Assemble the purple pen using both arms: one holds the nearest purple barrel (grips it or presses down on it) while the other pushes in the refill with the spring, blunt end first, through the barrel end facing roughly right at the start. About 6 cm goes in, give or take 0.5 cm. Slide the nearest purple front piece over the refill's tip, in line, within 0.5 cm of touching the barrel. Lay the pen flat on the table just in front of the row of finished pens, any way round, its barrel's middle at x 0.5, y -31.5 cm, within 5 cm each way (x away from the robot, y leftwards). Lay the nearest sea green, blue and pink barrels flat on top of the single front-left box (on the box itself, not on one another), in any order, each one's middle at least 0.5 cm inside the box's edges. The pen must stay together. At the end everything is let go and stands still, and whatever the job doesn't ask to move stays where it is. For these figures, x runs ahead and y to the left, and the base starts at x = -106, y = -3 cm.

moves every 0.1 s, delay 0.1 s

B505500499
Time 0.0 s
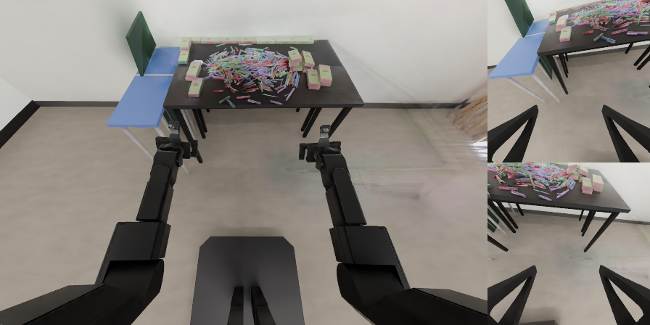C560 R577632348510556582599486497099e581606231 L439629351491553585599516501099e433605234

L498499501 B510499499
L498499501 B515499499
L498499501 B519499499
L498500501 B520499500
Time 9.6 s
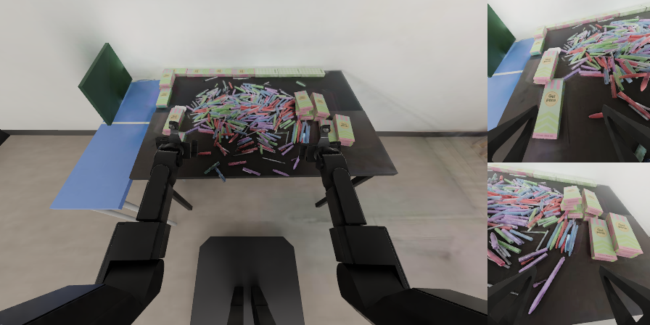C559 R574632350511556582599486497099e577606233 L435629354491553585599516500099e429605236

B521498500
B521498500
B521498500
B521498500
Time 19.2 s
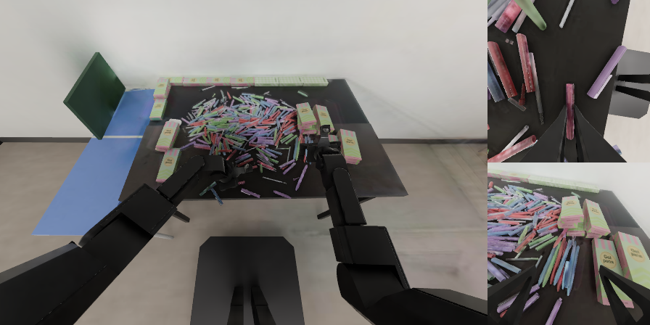C560 R576632347510556582599486497099e580606230 L494655312534594505515500401010e424595258

L500500500500500500495
L501499500500500500504
L500499500
L499486500
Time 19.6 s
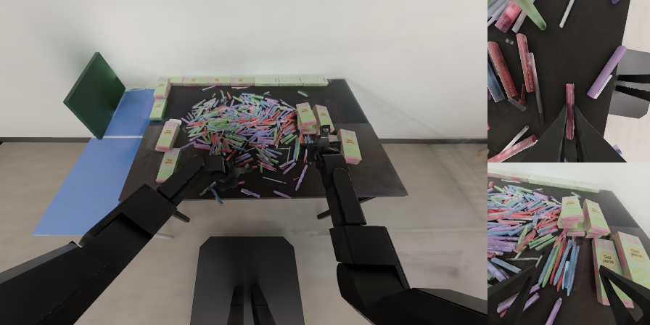C560 R576632347510556582599486497099e580606230 L494655312534594505516500401010e424595258

L499473500
L486463508
L471460515503502498500
L455474522503502501500
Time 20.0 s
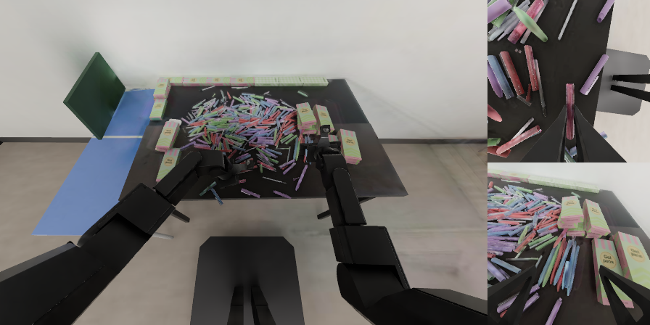C560 R576632347510556582599486497099e580606230 L492645312535594502513497401010e421593259

L454487524503501501500
L461496518501501500500
L458502514499501502500
L455502515499501502500
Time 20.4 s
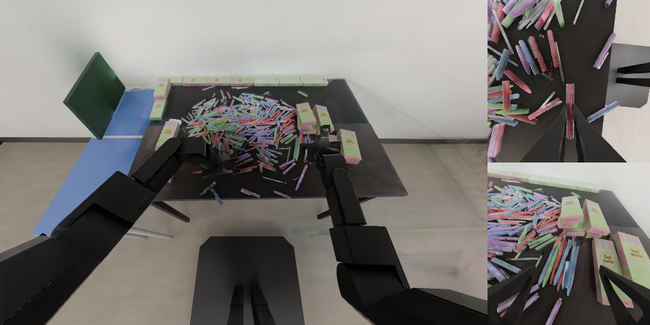C560 R576632347510556582599486497099e580606230 L479641319536593502508500400010e412586263

L455500518500501502500
L454501518500500502500
L455501517500500502500
L455501516500500502500
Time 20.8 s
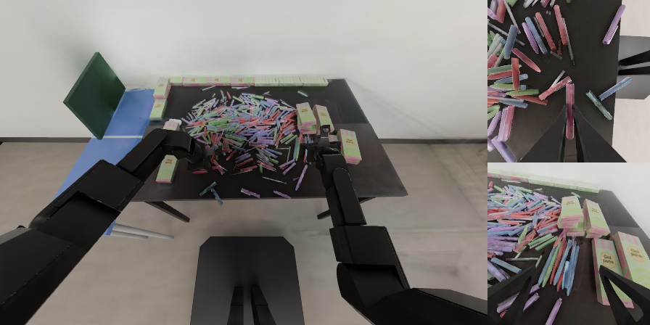C560 R576632347510556582599486497099e580606230 L465641325536593501503500400010e407580267

L455499517500500502500
L455499517499501502500
L456499516499501501500e484471516
L456500515499500501500e484467517
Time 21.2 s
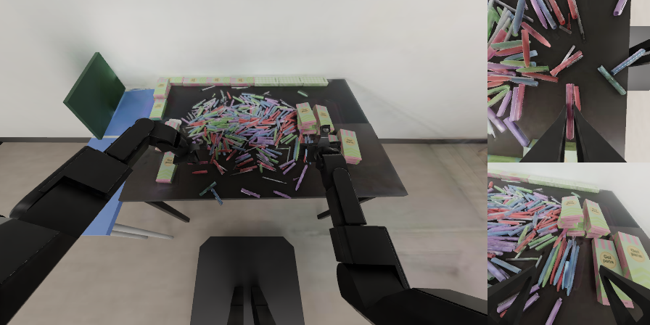C560 R576632347510556582599486497099e580606230 L453641332538593500499500400010e403572272

L451502512499501504500
L454501511499501503500
L457500512499501502500
L456500513499501502500
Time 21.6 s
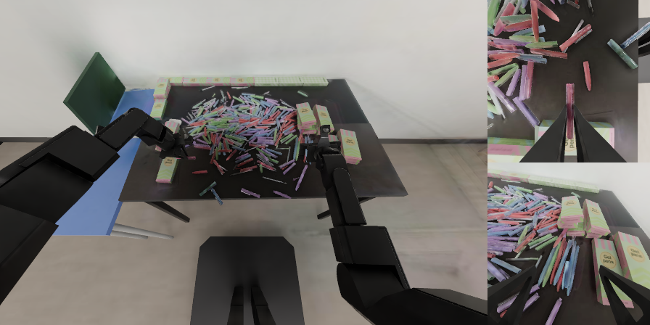C560 R576632347510556582599486497099e580606230 L439641337537593498494501400010e400562279

L455500512499501503500
L466501505499499503500
L472506502498499503500
L476510503e507488513
